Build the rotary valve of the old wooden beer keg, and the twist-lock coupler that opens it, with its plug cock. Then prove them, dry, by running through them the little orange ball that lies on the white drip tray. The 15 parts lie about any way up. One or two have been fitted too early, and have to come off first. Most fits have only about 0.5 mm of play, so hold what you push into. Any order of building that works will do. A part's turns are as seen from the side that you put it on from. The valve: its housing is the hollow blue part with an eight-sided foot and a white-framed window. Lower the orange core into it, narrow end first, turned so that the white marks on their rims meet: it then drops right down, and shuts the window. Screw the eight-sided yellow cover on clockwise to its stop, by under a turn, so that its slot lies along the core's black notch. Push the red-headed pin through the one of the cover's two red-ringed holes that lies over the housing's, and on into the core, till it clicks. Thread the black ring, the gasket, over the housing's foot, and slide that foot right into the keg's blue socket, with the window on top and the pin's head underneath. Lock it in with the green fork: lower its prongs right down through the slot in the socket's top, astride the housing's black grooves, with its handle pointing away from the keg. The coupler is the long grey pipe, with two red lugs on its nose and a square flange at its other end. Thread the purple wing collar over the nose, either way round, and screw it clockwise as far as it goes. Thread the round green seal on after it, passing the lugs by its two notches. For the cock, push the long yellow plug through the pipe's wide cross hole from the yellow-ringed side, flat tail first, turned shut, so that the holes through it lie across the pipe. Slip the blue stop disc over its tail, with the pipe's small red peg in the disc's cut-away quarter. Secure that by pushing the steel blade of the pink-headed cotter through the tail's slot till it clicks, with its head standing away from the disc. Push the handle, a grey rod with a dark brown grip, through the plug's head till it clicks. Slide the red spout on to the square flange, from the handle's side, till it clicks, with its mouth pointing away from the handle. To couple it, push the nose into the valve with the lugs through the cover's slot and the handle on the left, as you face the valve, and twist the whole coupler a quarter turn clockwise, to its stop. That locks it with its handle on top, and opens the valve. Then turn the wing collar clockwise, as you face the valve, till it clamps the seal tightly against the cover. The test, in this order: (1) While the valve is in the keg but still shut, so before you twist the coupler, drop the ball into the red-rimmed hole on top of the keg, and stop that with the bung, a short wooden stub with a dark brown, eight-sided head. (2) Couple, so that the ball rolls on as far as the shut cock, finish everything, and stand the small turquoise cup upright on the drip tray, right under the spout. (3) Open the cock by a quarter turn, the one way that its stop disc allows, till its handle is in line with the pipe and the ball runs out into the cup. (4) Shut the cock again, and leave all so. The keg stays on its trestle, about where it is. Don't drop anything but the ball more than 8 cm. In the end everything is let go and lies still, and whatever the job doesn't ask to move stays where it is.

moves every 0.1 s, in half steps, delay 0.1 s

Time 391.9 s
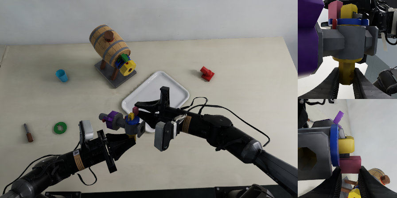C564 R493643313409522535505422563023 L491650295591507541538447424020

R501492497
R499492498
R499494498
R500494500
